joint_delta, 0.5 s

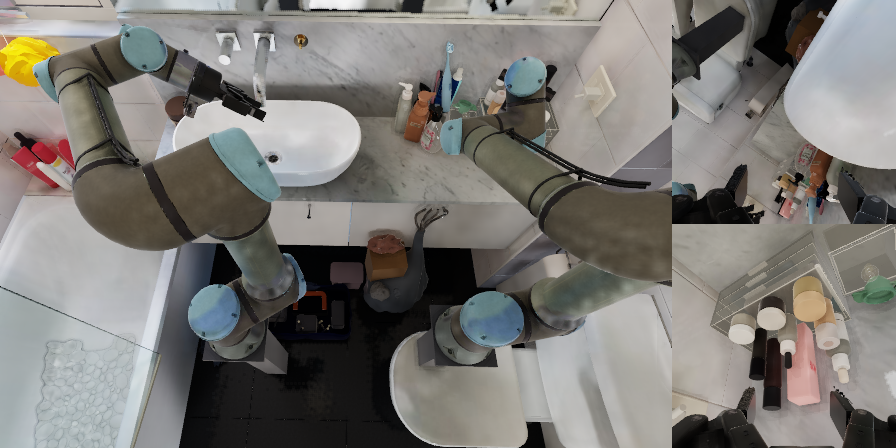R joints -79 -91 -118 -22 56 35, 614 -473 273, 63 -44 -64, 58 82 0, 63. L joints -57 -93 -95 -120 48 105, 482 240 302, -1 -80 -60, 84 32 -44, 74. Camera -185 36 988, 45 1 -89, 2 -100 0

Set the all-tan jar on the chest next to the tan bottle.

done
